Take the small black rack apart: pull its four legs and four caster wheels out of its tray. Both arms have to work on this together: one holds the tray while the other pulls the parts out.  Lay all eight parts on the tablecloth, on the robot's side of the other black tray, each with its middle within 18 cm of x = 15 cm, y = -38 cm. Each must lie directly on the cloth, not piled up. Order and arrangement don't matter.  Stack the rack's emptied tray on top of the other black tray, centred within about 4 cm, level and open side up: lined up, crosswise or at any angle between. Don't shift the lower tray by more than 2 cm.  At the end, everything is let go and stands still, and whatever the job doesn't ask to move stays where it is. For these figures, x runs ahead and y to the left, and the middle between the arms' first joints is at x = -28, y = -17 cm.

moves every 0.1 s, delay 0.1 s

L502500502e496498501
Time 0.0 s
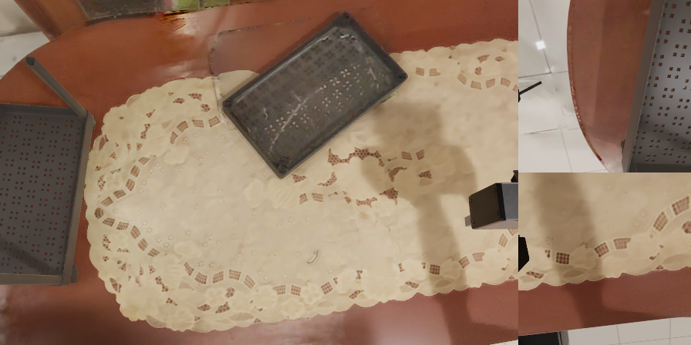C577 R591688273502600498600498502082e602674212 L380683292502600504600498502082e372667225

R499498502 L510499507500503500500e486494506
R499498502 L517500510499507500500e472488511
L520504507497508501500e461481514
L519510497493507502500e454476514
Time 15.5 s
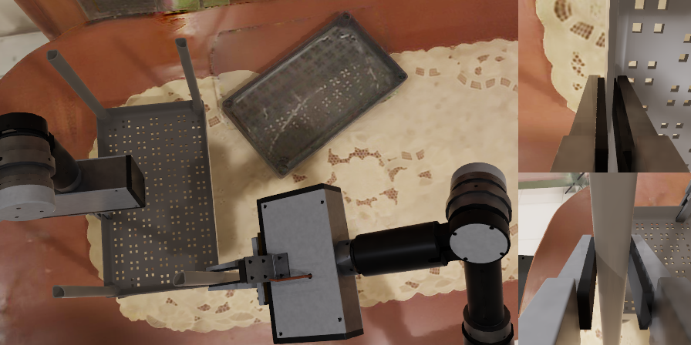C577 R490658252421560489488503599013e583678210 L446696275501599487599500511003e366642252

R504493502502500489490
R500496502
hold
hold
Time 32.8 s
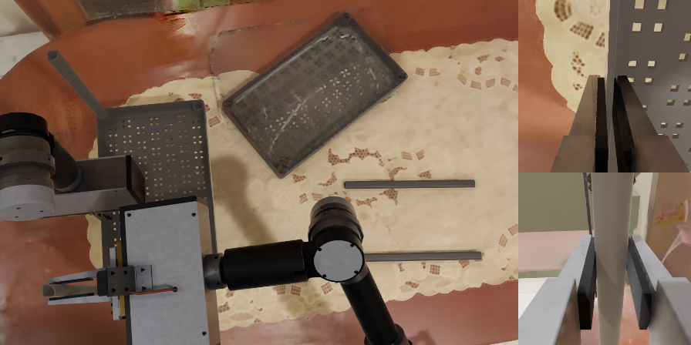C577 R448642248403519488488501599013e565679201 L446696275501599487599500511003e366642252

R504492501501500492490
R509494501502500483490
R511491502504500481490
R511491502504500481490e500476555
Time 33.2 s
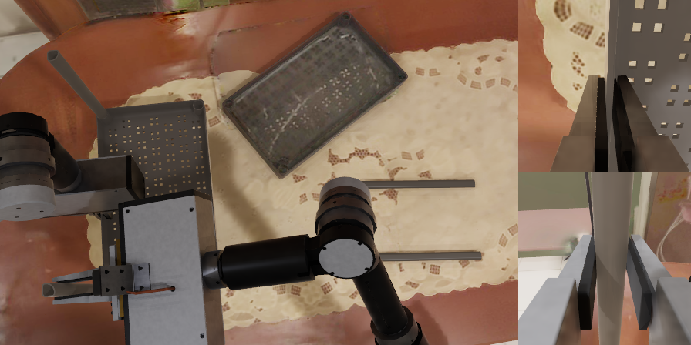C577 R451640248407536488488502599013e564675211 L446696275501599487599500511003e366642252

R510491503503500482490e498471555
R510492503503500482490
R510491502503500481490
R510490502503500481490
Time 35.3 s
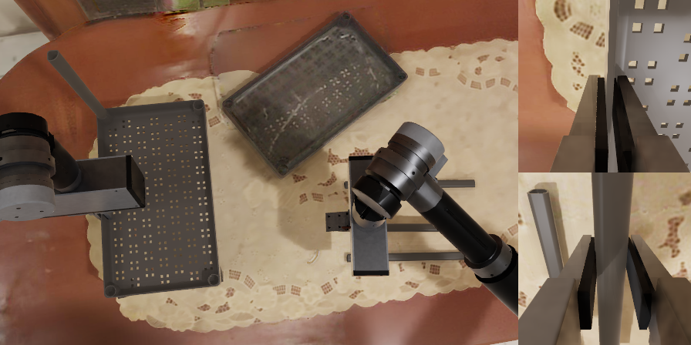C577 R546706272517599501499500600013e606663232 L446696275501599487599500511003e366642252

R510503499
hold
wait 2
R500506500
R500511500
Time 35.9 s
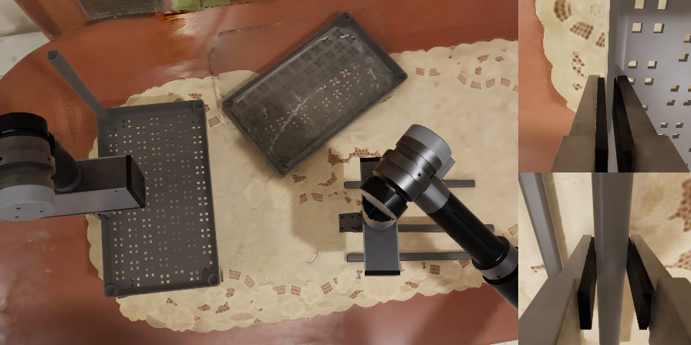C577 R551708272521598500499500600013e608663231 L446696275501599487599500511003e366642252

R500513499
R500513499
R500512499
R500513500
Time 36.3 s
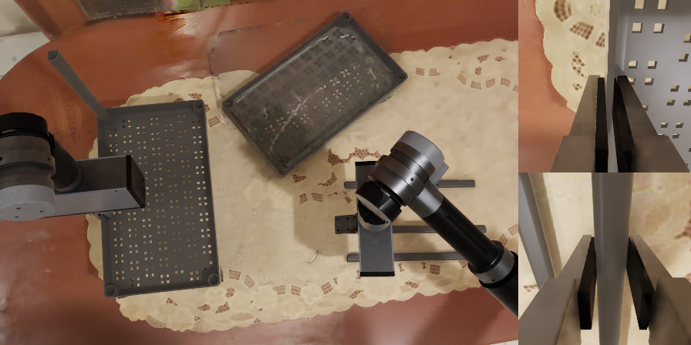C577 R550714272520598500499500600013e608664230 L446696275501599487599500511003e366642252

R501508500500500500519
R501502499500500500519
R500500499500500500507
hold
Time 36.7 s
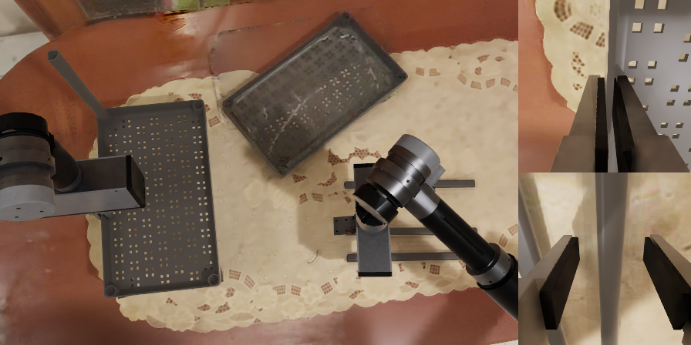C577 R550716272520598500499500600031e609665229 L446696275501599487599500511003e366642252

hold
hold
R499495500500500508500
R499489500500500517500
R502487501500500519500
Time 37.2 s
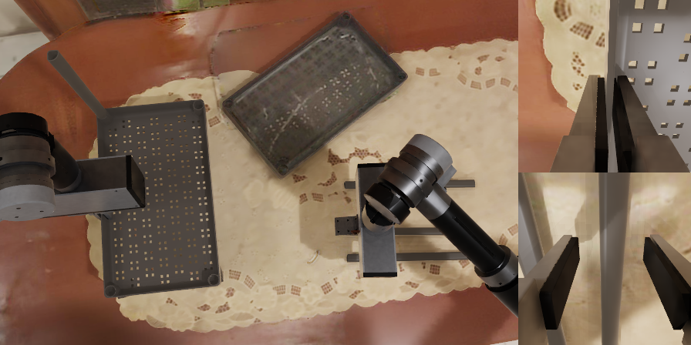C577 R549714272512599500499500600031e612665226 L446696275501599487599500511003e366642252

R502488500500501519500
R501488500500501519517
R502488499500500519517
R502488499500501519505
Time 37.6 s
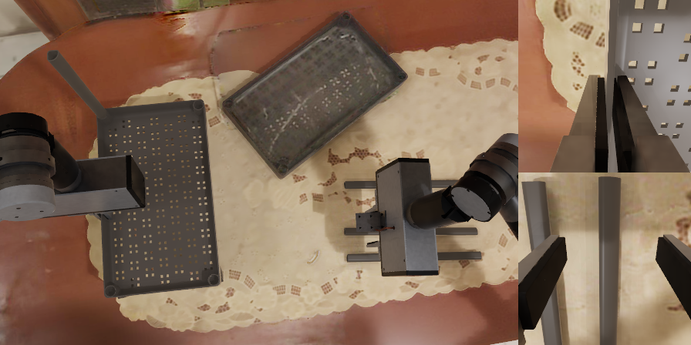C577 R549709272482598499498500600046e623666216 L446696275501599487599500511003e366642252

R502488500499501519500
R501488500499500519500
R502488499500501519500
R502494499500501510500
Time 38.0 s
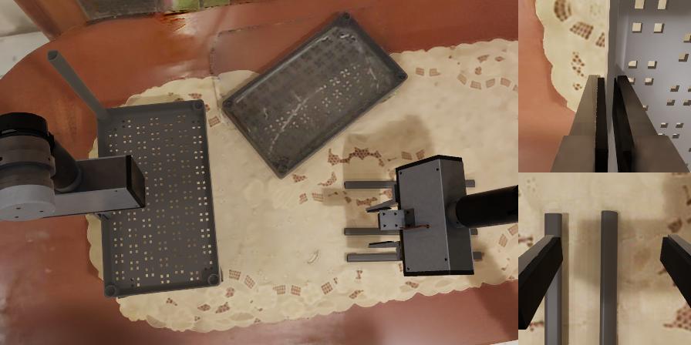C577 R548702272450587499498500600048e631666205 L446696275501599487599500511003e366642252

R503501499
hold
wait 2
R494497506500500502500e495502504
R477490521501501507500e482506514
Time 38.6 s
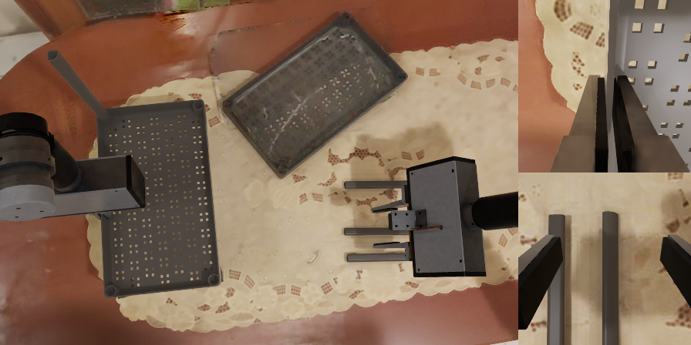C577 R549702272449586499499500600048e631666203 L446696275501599487599500511003e366642252

R454480540502502513500e465510526
R434468555503502519500e449510538
R417456563503501523500e435507545
R404446562503500525500e424501549
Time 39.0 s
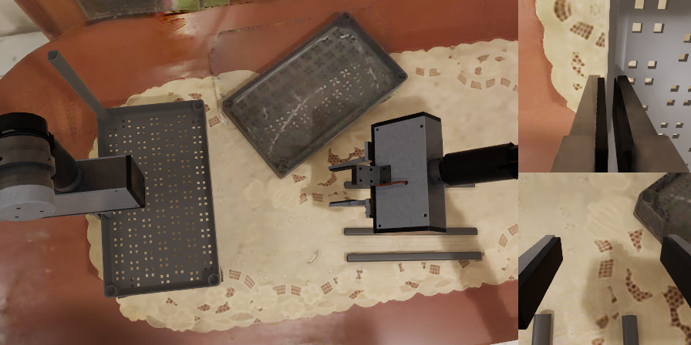C577 R522691294429570503502498600048e611669216 L446696275501599487599500511003e366642252

R394437556502499526500e417493547
R391434544500497526500e415485543
R393434531499496523500e418478536
R400438517498495519500e425474528
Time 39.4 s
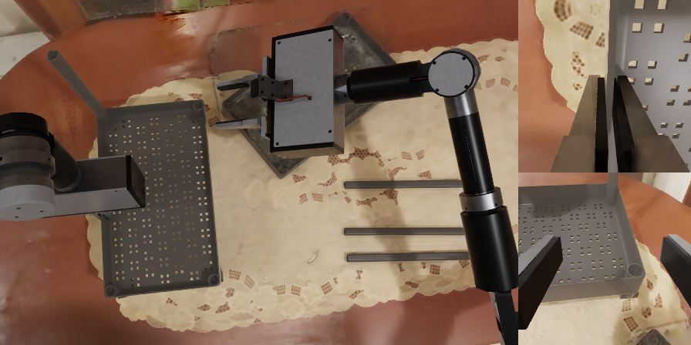C577 R483668312410543502501497600048e582666232 L446696275501599487599500511003e366642252

R413446505498495516500e436474519
R433459498498496512500e452479511
R460476496499497506500e472486506
R484490498e489494503
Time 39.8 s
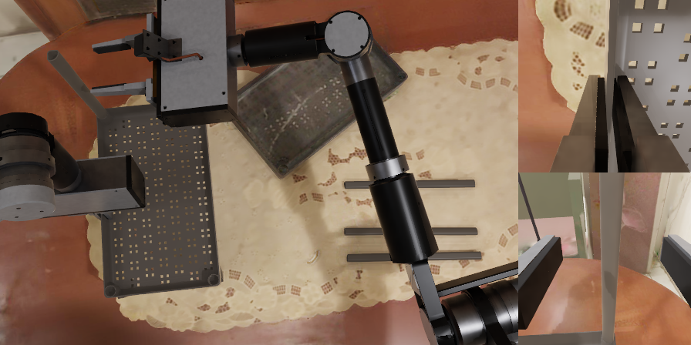C577 R451648313403524495495500600048e559657239 L446696275501599487599500511003e366642252

R497498500
hold
hold
hold
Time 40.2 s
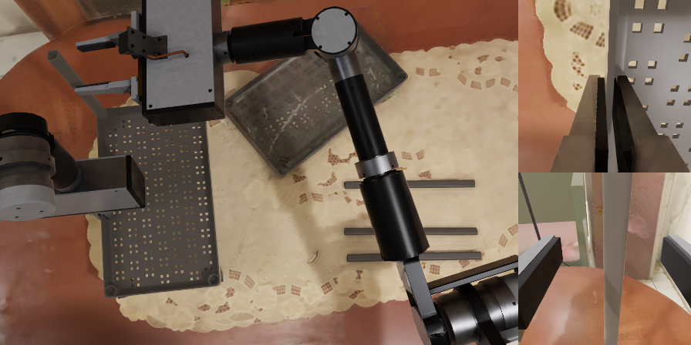C577 R449647313403523495495500600048e556656239 L446696275501599487599500511003e366642252

hold
R494501500500500500488
R488503500499500500488
R486504500
R486504500
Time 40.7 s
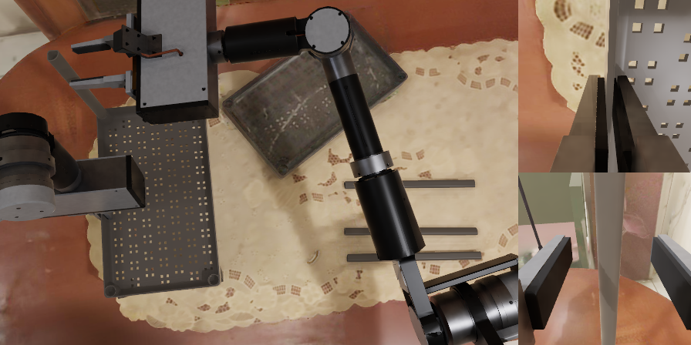C577 R446648314403523495495501600038e555655240 L446696275501599487599500511003e366642252

R487504500
R491503500e502497504
R496501500500500500463e505499504
R499502499500499500463
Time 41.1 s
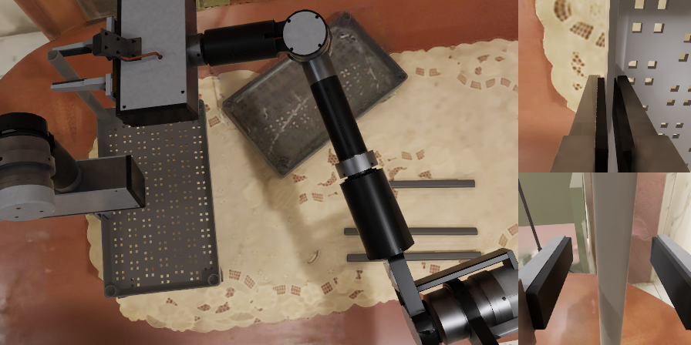C577 R441649313403522495495501600025e553654240 L446696275501599487599500511003e366642252

R500500500499500500488
R500500500500500500489
R500500500500500500489
R500494500
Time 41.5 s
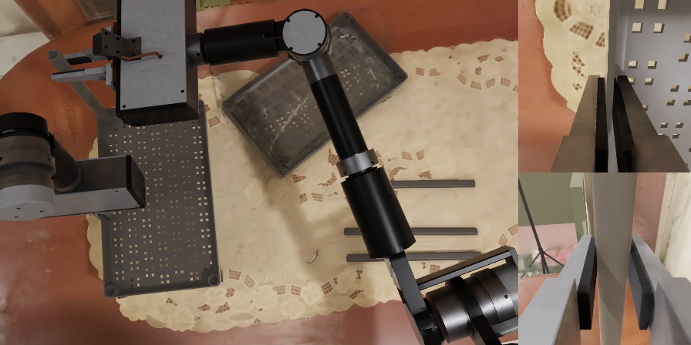C577 R441649313403522494495501600013e553653241 L446696275501599487599500511003e366642252

R500488500
R500486500
R500485500
R500485501
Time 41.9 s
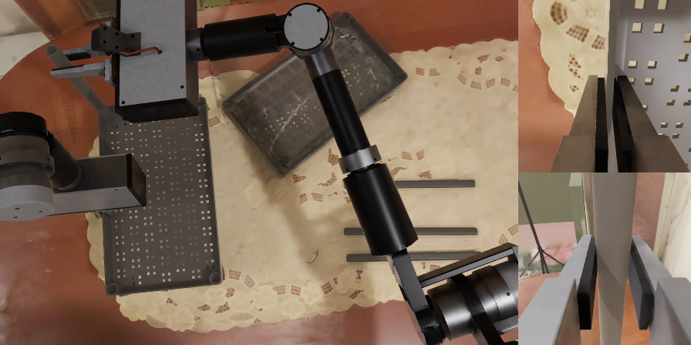C577 R441646314403523495495501600013e554653242 L447695276502599488599500511003e366642252

R500488500e507497506
R505492500501500492490e513490515
R510495501501500482490
R511492503501500480490
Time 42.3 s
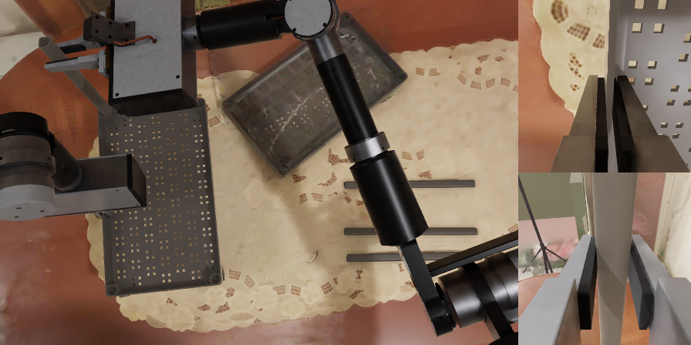C577 R443641314406535494495503600013e557647248 L446695276502599487599500511003e366642252

R511491503502500481490
R511491503502500481490
R511492502502500480490
R510491502501500480490
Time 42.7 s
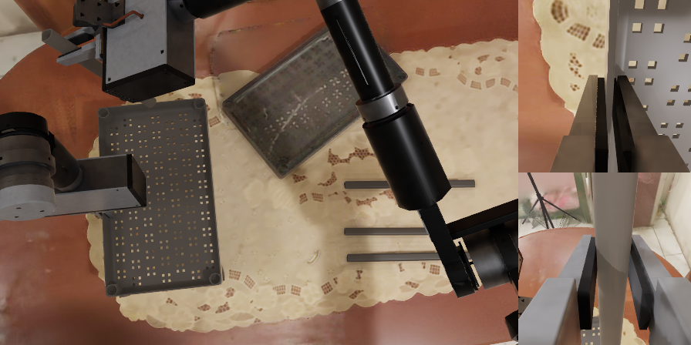C577 R449638315421561495495501600013e557635257 L446695276502599487599500511003e366642252

R510491503501500481490e474467509
R505493502501500490490e477485500
R497494497
hold
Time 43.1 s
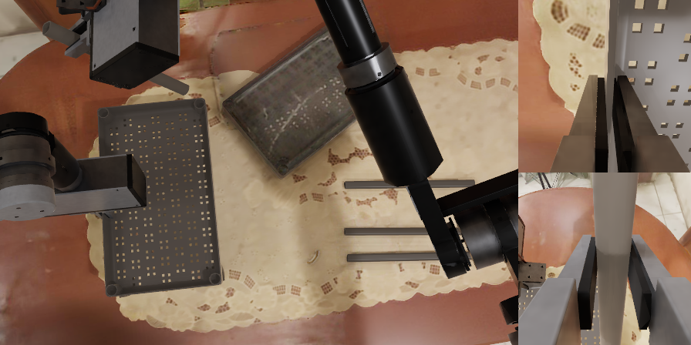C577 R450635315432573496495501600013e552626260 L446695276502599487599500511003e366642252

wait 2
R507506501501500498490e504503500
R528523502502501493490e516512500
R555544502502502487490e533523498
R579564498502504481490e547532494
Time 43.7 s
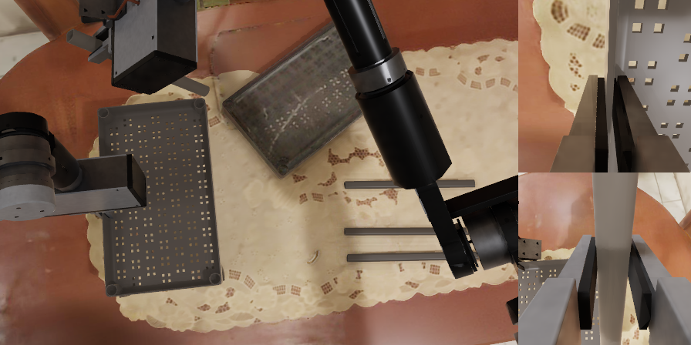C577 R462645315440580498496499600013e560632259 L446695276502599487599500511003e366642252

R598578489502504475490e558538488
R611585476502503471490e566541481
R616584463501503470490e569539473
R615579451499502470490e568536467
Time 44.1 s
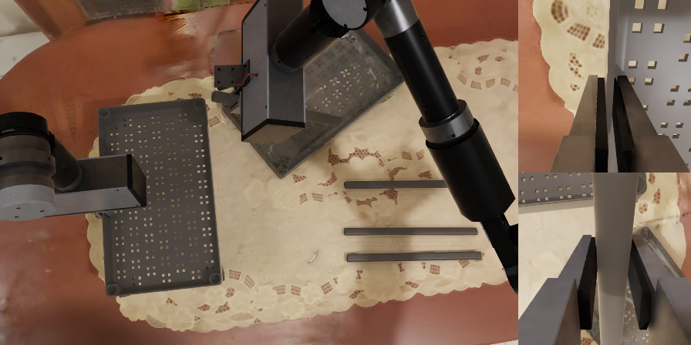C577 R507678306477597504500496600013e584646253 L446695276502599487599500511003e366642252

R607567444497501472490e563529465
R591551445497500476490e554521466
R569535454497499482490e541514472
R540520471498499490490e525508482
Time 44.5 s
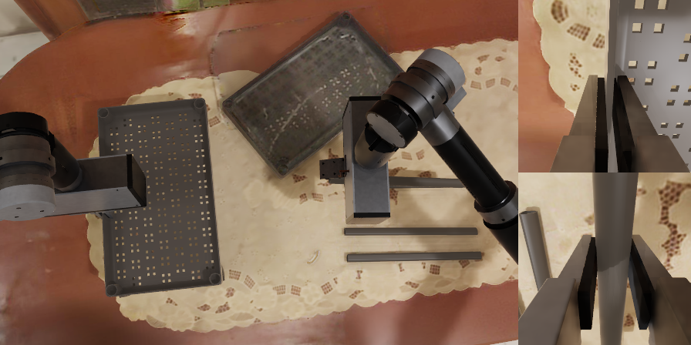C577 R543699287509600501499500600013e604655242 L446695276502599487599500511003e366642252

R515508489500500496490e510503493
R503501498
hold
hold
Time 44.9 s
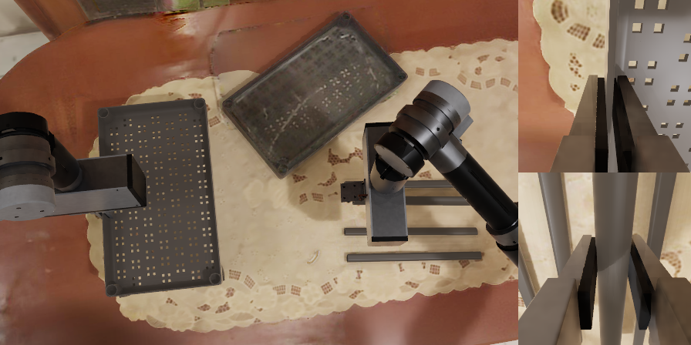C577 R550702282515599500499500600012e609657239 L446695276502599487599500511003e365642251

hold
R500506500 L501500500501500492498
R500511500500500498490 L501500500501501484498
R501513499 L498500500501501481498e473530465
R501513500500500498490 L499500500501500481498e478533461
R500512500499500497490 L501502498500500482498
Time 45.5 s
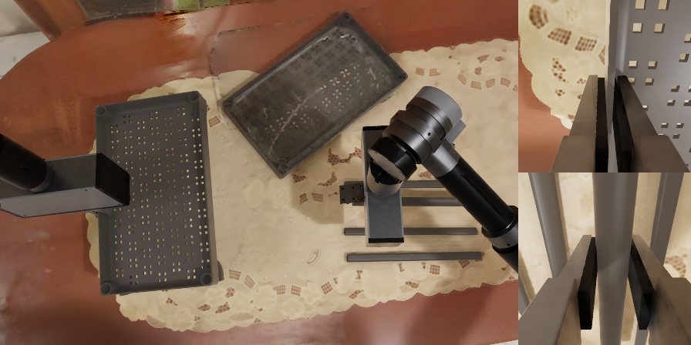C577 R551707283518598501499500600012e609658238 L447695276527596490596473509003e354650240

R500512499499500497490 L499502498500501482498
R499513499 L499501500501500481498
R500513500500500498490 L499501500501500481498
R500513500500500497490 L499501499501501482498
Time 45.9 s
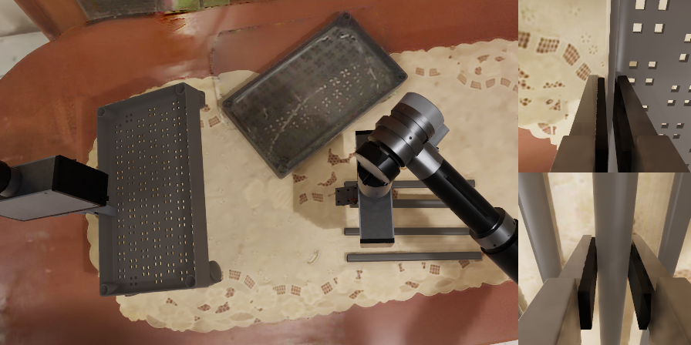C577 R551712283522598500499500600012e608659237 L448695276554584491584447507003e345657226

R499513499 L499500499500500482498
R500507499500500499519 L499500500500500481498
R500502499500500499519 L498501500501500481498
R499495500500500508507 L499501500501500482498
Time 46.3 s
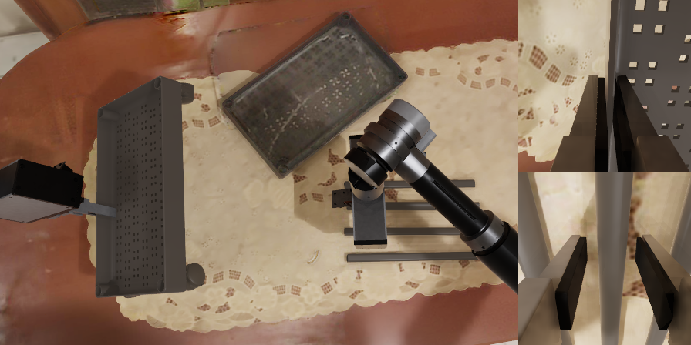C577 R551716282524597500499500600027e608660236 L449694276573568491569428505003e340661215

R498490500500500516500 L499501500500501482498
R503493500500500511500 L499501500500500489498
R502494500500500510500 L499501501500499491498
R500492500500500513500 L501499499501501487498
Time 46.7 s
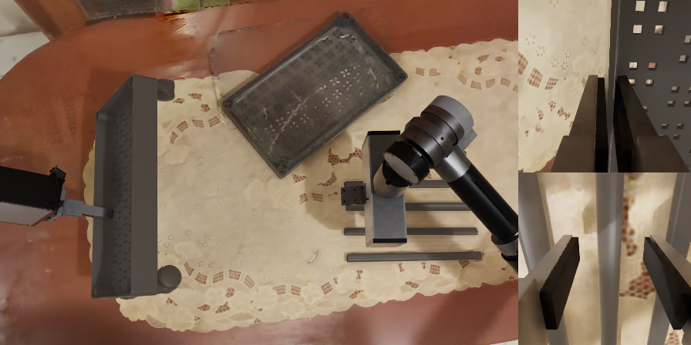C577 R549713282505600500498501600031e614661232 L448694276586549491550413502003e339665205

R501493500500500511500 L500500500500500489498
R501493499500500511535e511505484 L500500501500500490498
R500493500500500511535e511505484 L500499500500501489498
R501494499500501510512 L500500501500500490498
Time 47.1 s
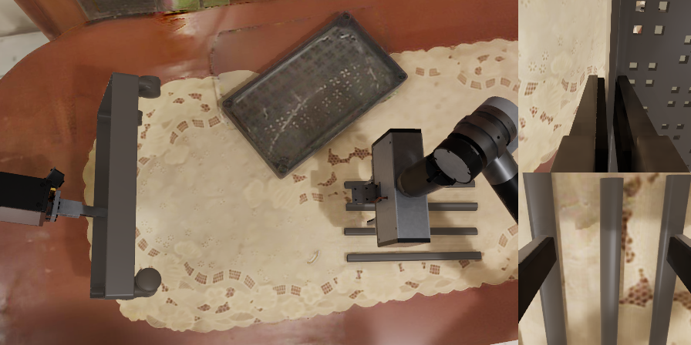C577 R549710282490599499498500600060e620662226 L448694276593536491536407502003e342668202

R501495500500501508500 L500500500500500492498
R501492500500500513500 L501496500501500487498
R499489500500500518500 L501493501501501482498
R502489499499501519500 L500492501500501481498
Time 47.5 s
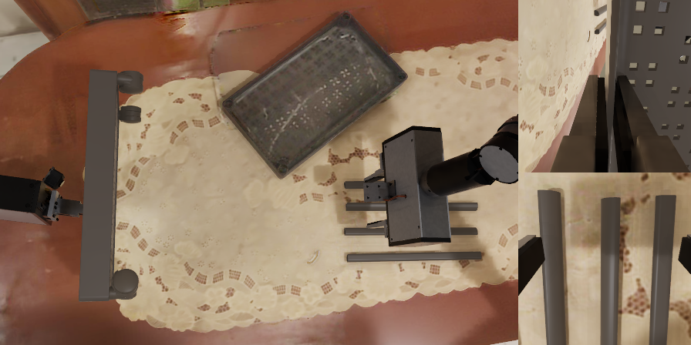C577 R548706282471596500498500600066e625663220 L449693276598519490519402500003e346671199

R501488499499500519500 L500492501500500481498
R502494500500500510500 L501495501500500489498
R502500499
R501500499
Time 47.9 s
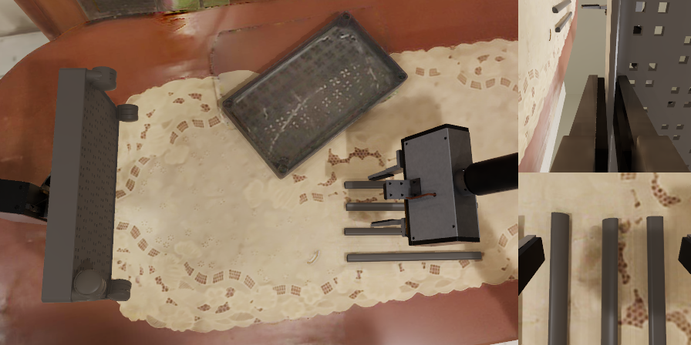C577 R549702282452588499498500600066e630664213 L449691275599499490499400500003e353674199

hold
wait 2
R491496508500501502500e494501506
R466484527501502506500e477502524
R434465548502503512500e456500545
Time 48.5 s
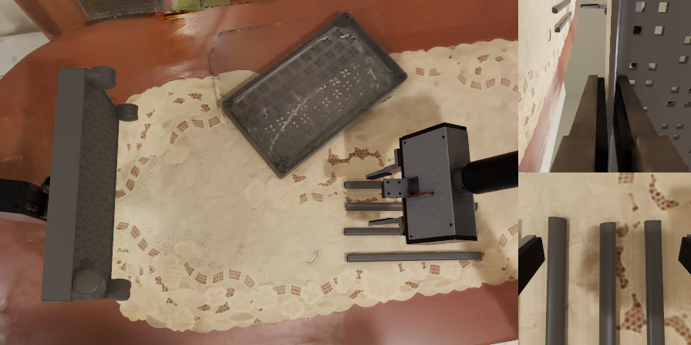C577 R545701285451587500500500600066e626663216 L449691276599499490499400500003e353674199

R407447559501503515500e438492560
R386430560501501516500e422481570
R376418549501499516500e415469567
R378416532500497514500e417461557
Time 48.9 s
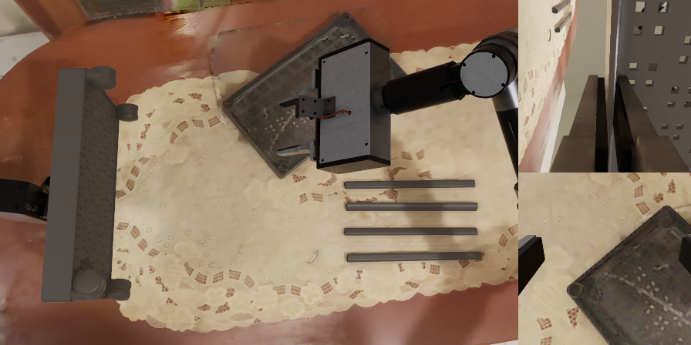C577 R505678308433574503504500600066e601659238 L449691276599499490499400500003e353674199

R391423516500496510500e425457545
R417442505500496506500e442463529
R449463498500497503500e464476515
R478485497e485490505
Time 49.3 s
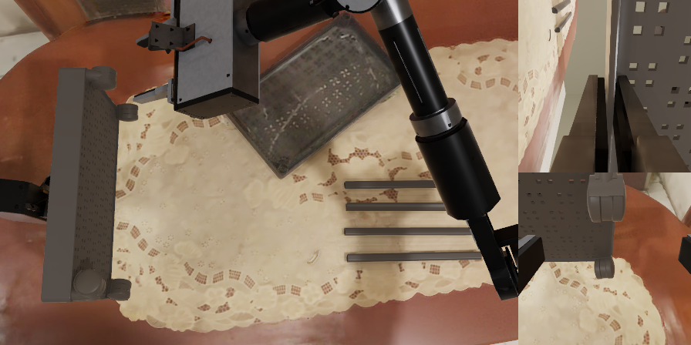C577 R464649314423564499499500600066e573644255 L449691276599499490499400500003e353674199

R496497500
hold
hold
hold
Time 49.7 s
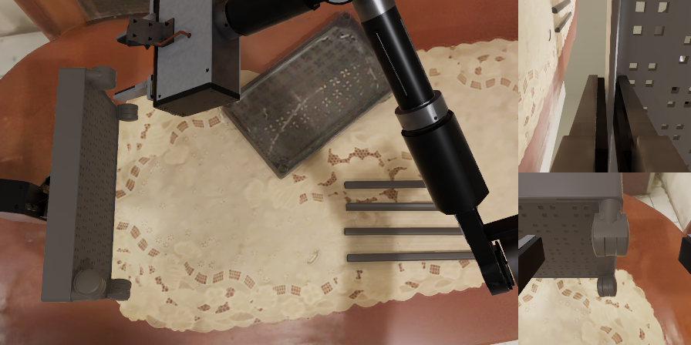C577 R461647313423564498498501600066e570642256 L449691276599499490499400500003e353674199

R496504500500500500488
R492509500500500501488
R491511500500500500495
R491511499e487506493
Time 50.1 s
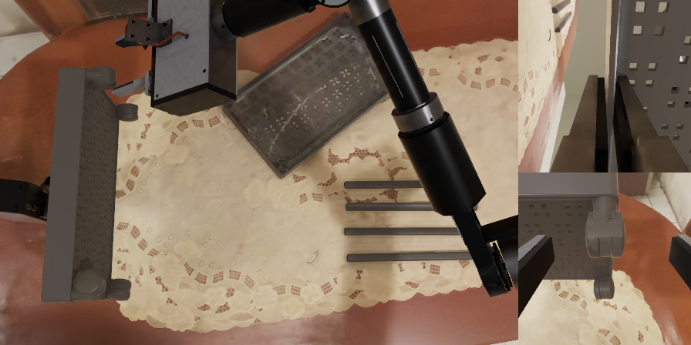C577 R459650314423564499499501600056e568643255 L449691276599499490499400500003e353674199

R490510499e485507492
R490509498
R492509499
R493509500
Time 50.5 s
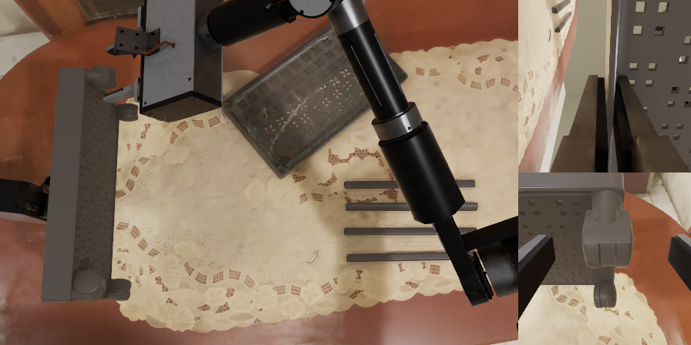C577 R456654314424564499499501600056e564644253 L449691276599499490499400500003e353674199

R493507500
R495505499
R498502499500500500460e494503496
R500500500500500500460e495503497
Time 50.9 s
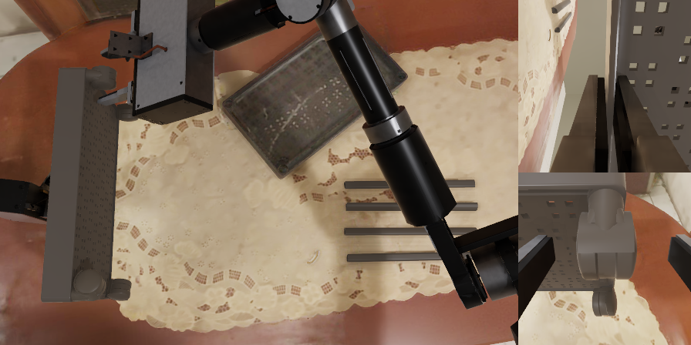C577 R454657314424565499499501600043e563645253 L449691276599499490499400500003e353674199

R499499500500500501469
R500500500500500501476
R500500500500500500476
R500500500500500500476
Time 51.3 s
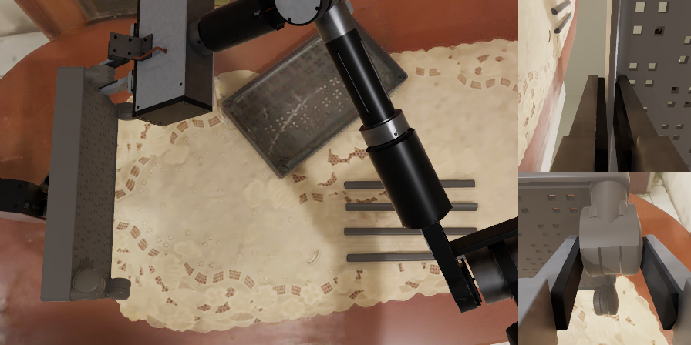C577 R454657314423564499499501600026e562645252 L448691276599499490499400499003e353674199

R503500500
R506500500
R507500500
R506500500
R506500501
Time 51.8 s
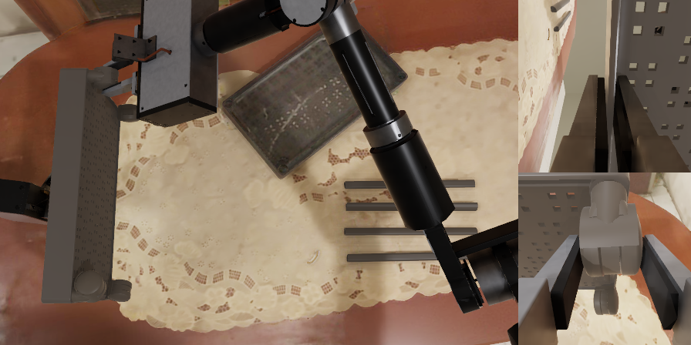C577 R455657313423564498499501600026e563646251 L449690275599499489499400500003e354674199

R506500501
R505500501
R504500500e497503497
R504500500e496503496
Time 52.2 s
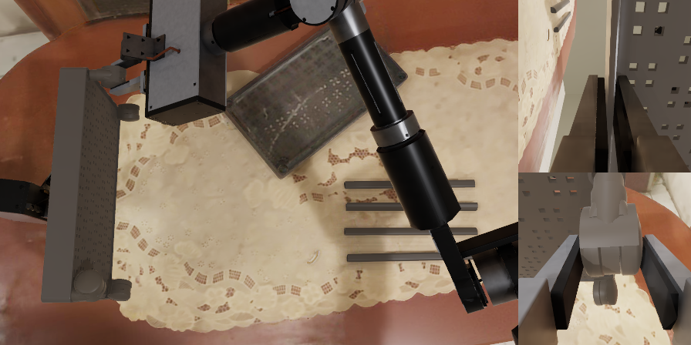C577 R458657314423564499499501600026e564646251 L449690275599499489499400500003e354674199

R503500500
hold
R504495500
R506490500
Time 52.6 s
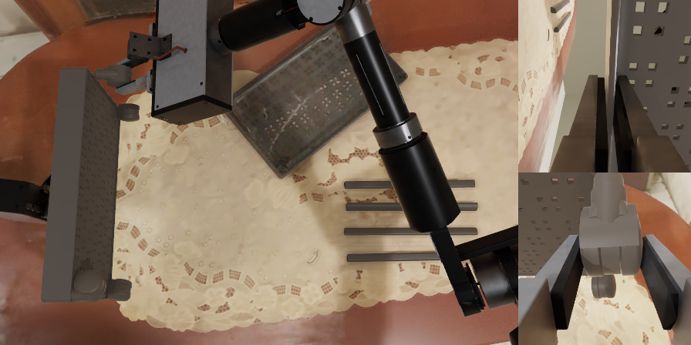C577 R459657314423564498499501600026e564647251 L449690275599499489499400500003e354674199

R504494500
R501498500
hold
hold
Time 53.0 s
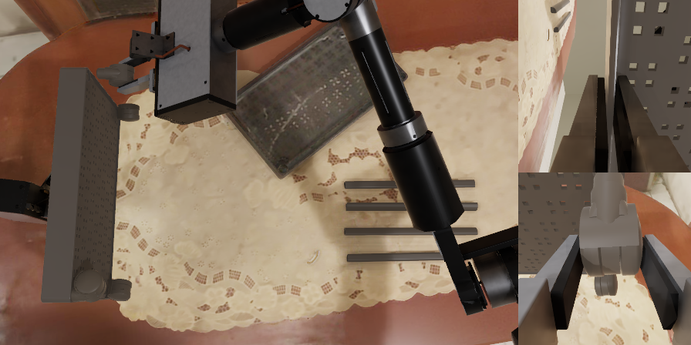C577 R460655314423564498499501600026e566648250 L449690275599499489499400500003e354674199

R513517499501501498490e511509495
R543559492501503493490e539529480
R574603472501503487490e568548460
R589627446500501484490e584552442
R581615429498498485490e578540438
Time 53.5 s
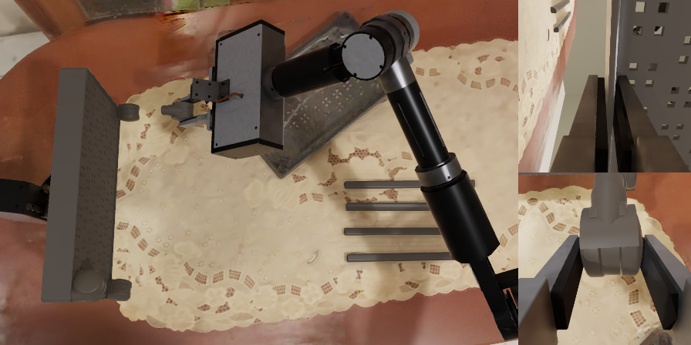C577 R486690303434575503502498600026e585661238 L449690275599499489499400500003e354674199

R555576441497497489490e553522454
R523530473498498496490e521508480
R504505495
hold
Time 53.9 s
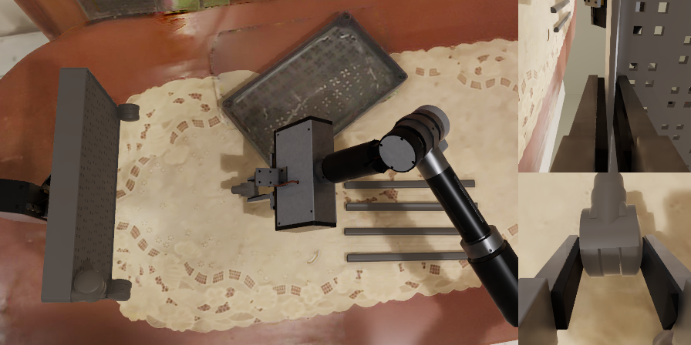C577 R500710288442581498499501600026e602669225 L449690275599499489499400500003e354674199

hold
hold
R500505500
R500510500
R500511500
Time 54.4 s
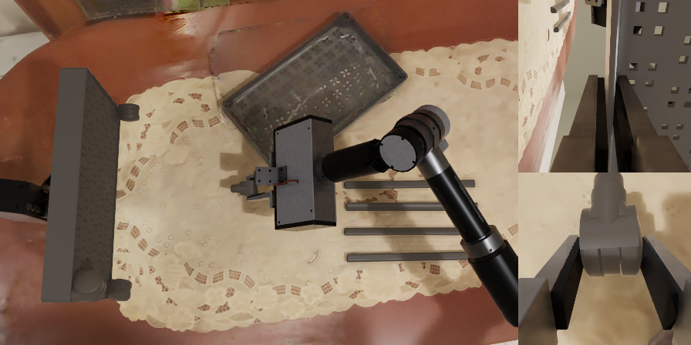C577 R500710288441581499499500600026e602669225 L449690275599499489499400500003e354674199

R500511500
R500509500
R500505499500500500518
R500501499500500500518
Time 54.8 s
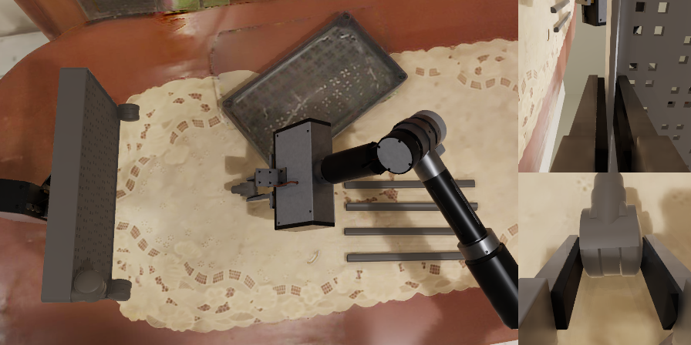C577 R500714289441581499499501600029e602670224 L449690275599499489499400500003e354674199

R500500500500500500509
hold
hold
hold
